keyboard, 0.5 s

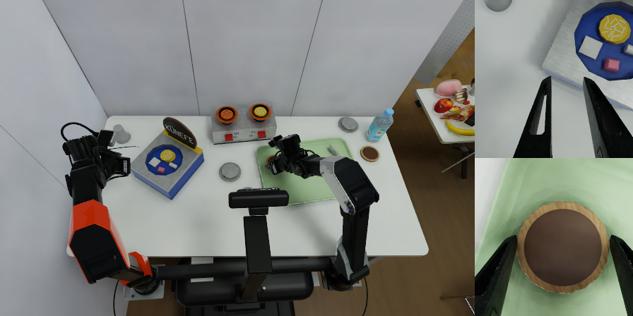R 164 931 565, -29 79 54, 89 1 47, 74. L -351 760 466, 8 71 70, 99 -1 -11, 25. Camera 955, 1 85 53, 100 -1 0

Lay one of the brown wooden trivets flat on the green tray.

R> f10 x16
